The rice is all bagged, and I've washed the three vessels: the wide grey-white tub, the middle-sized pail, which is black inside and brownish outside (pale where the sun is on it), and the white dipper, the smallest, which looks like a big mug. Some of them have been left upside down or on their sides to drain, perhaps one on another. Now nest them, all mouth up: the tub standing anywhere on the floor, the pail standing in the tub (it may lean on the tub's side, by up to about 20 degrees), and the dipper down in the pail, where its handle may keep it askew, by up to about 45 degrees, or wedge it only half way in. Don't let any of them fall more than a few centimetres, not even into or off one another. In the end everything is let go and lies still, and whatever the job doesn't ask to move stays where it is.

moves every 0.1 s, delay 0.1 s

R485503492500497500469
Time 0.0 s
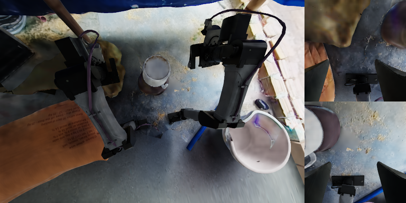C582 R565621317491586550598498521087 L450622293487587547598503522087

R470506484499494500469
R455509471500490501482
R451507463502489501500
R453510455502489501500
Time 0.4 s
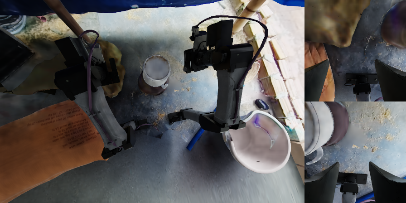C582 R552625309485588545594499535056 L450622293487587547598503522087

R455514451502490501500
R463520455502491502500
R470522460502493502500
R479526474502496502500
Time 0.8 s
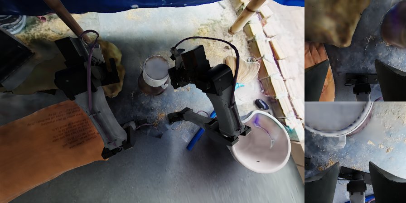C582 R537631292476588542586499551056 L450622293487587547598503522087

R483529485502498501500
R492520494
R498509498
R500500501503502501500
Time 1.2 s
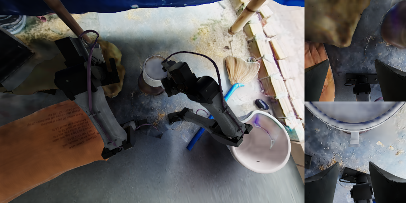C582 R533639288475588541584499554056 L450622293487587547598503522087

R499498501503502502500
R500498501502501501500
R499498501
hold
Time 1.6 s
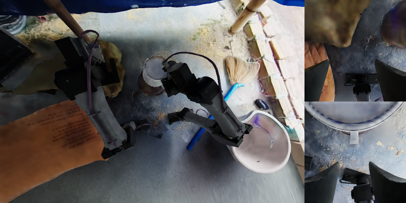C582 R533639288475587542585499553056 L450622293487587547598503522087

hold
hold
hold
hold
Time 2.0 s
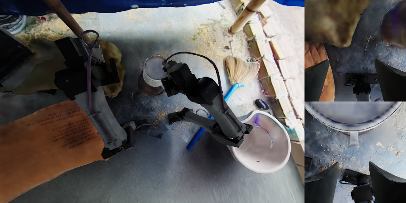C582 R533639288475587543585499553056 L450622293487587547598503522087

hold
R497510505
R494519510
R494526512
R494528512
R496525511
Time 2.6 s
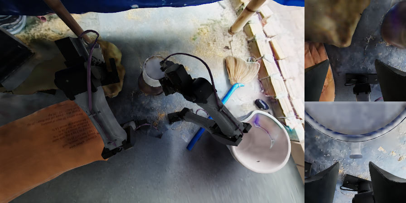C582 R529645292473585545585499552056 L450622293487587547598503522087

R497523509
R498518507
R498516506
R499511504
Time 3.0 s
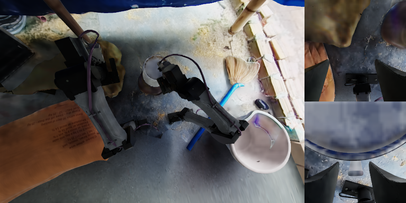C582 R528651295474585545585498552056 L450622293487587547598503522087

R500507502
R500505501
R500504501
R500504501
R500504501
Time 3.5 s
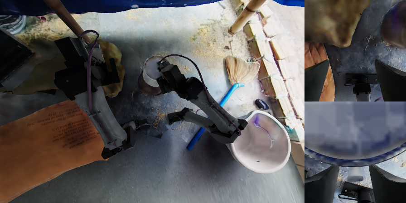C582 R528652295475586545585498552056 L450622293487587547598503522087

R500503500
hold
hold
hold
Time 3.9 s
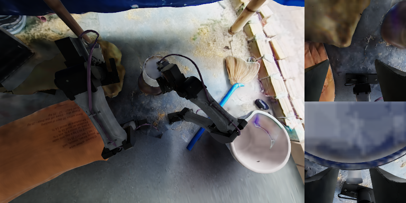C582 R528653295475587543585498553056 L450622293487587547598503522087

R500500500500500500460
R500500500500500500460
R501500500500500500462
R501500500500500500479
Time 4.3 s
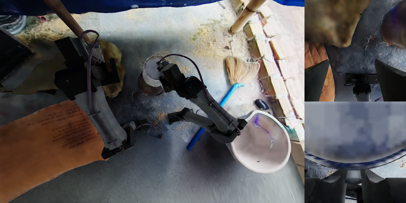C582 R528653295474587543585499553022 L450622293487587547598503522087

R500500500500500500479
R500500500500500500479
R502487509501502500490
R503474518501504501490
R508468539503508502490
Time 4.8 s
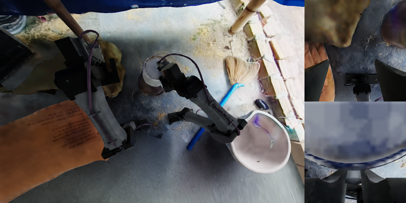C582 R529652297476588541586499552022 L450622293487587547598503522087

R511466555507510504490
R517472566509511504490
R519477570510511504490
R518486572508511504490
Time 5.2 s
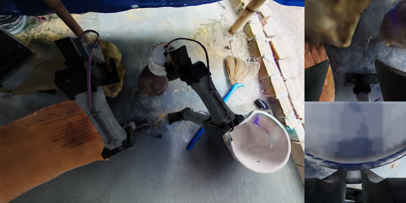C582 R536646317482585549593498537022 L450622293487587547598503522087

R516493572507510504490
R509508569504508503490
R504520564502507502490
R501534555500506501490
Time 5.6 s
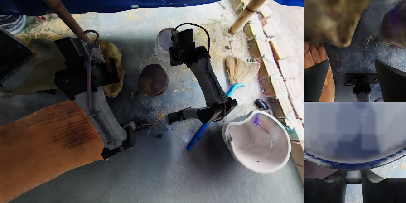C582 R541653340487584552597499525022 L450622293487587547598503522087

R502541549499506500490
R506545540498506500490
R509549535498506499490
R509547524499505499490
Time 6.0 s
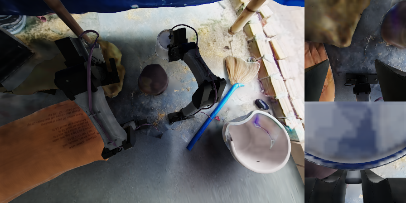C582 R543671354491586550598499519022 L450622293487587547598503522087

R507548513498504499490
R504541503498502499490
R501533502
R500517502
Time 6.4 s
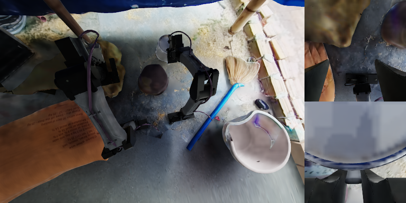C582 R544687357492588548598499518022 L450622293487587547598503522087

R500506503
R500499504
R500499503
R500499503
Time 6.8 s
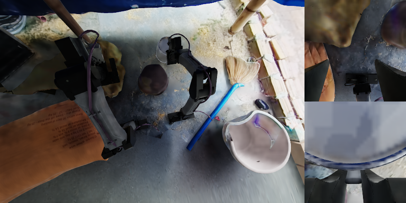C582 R544688357492588548598499518022 L450622293487587547598503522087

R500499503
R500499503
R500500502
R500499502
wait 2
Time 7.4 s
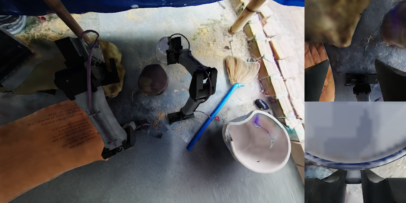C582 R544688357493587548599499517022 L450622293487587547598503522087

hold
hold
R500499501501501500523 L500500500500500500460
R500499501501500500523 L500500500500500500460
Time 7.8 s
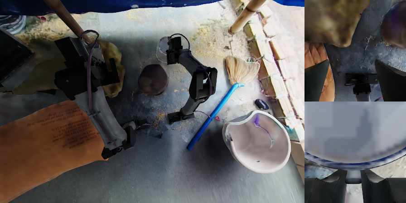C582 R544688357493587548599499516024 L450622293487587547598503522070

R500500501500500500520 L500500500500500500460
L500500500500500500460
L500500500500500500460
L500500500500500500479
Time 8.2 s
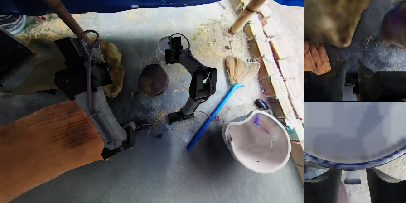C582 R544688358494587549599498516044 L450622293487587547598503522000

hold
hold
hold
R499483494 L503512513501502496500
R500467489 L506523526502504491500
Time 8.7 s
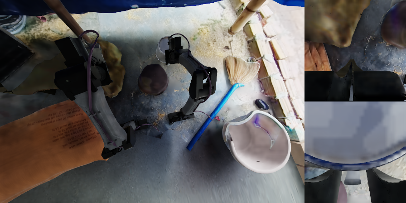C582 R545689356494588547599498516044 L450623294487587547598503522000

R502449484501499503500 L512539538503507485500
R504431484504499506500 L518549543503509481500
R508448481501499516500 L526558542503511476500
R514476476496498524500 L532562540504512474500
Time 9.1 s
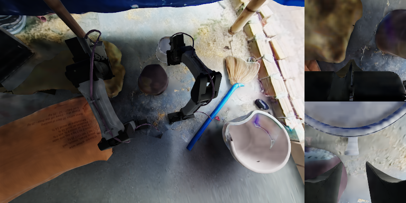C582 R547676349491590542599502516044 L451638309502586552598490514000

R514504467490498530500 L538565534504513471500
R508519457487495534500 L543566527504513469500
R498516455490495537500 L548565517504513468500
R493507459494496539500 L551563509504513467500
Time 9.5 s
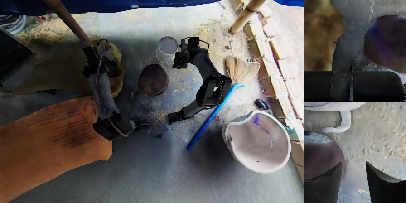C582 R556682339466589529594533508044 L459663320528579555594465501000

R490497464499498540500 L551555498503512469500
R488490469503500540500 L549548492503512471500
R486486473506501536500 L542538489502510476500
R485483476507501533500 L537532488502508480500
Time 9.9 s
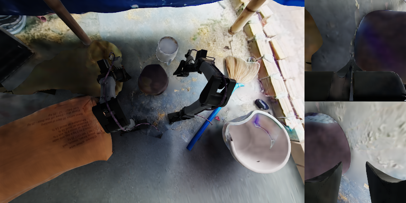C582 R556686328438573527576565500044 L471683320552566554582444490000

R481484479508501529500 L526517491501505485500
R478486481508502525500 L518505493499503489500
R480486485506500518500 L511497498500502493500
R486485489503500512500 L508496500501502495500
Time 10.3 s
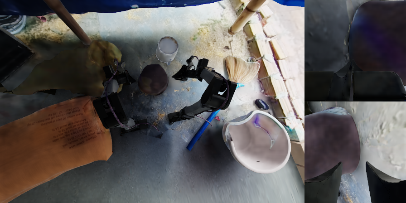C582 R552685323424556533560580501044 L476688318559561553576437488000

R492486495503500508500 L507497500501502496500
R495489495503500505500 L507497499501502496500
R496491495503500504500 L506498499500501497500
R497492495503500503500 L504500499
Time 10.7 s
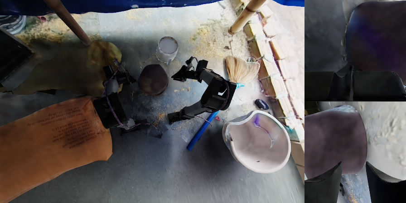C582 R551684323421552533556583502044 L477687318561559552575435486000

R498493497502500503500 L502500499
R499496498
R499499499
hold
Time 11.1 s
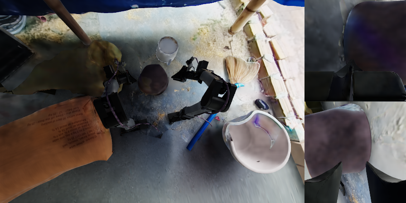C582 R550682322420550534554584503044 L478686318562559552574434486000

hold
hold
R490509499500500499476 L502514500
R480517499501500499476 L505526500
